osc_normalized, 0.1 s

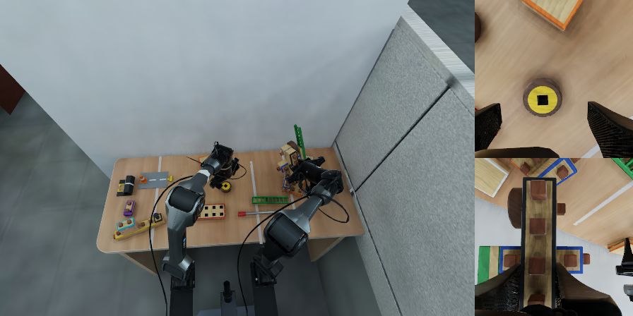R 335 -290 203, 69 28 -67, -47 87 -13, 31. L 358 -11 67, 6 -1 -100, 75 -66 5, 87. Camera -173 -37 1026, 56 -3 -83, -4 -100 0

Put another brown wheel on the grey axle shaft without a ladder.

[0.000, 0.000, 0.000, 0.000, 0.000, 0.000, 1.00, 0.000, 0.000, 0.000, 0.000, 0.000, 0.000, -0.76]
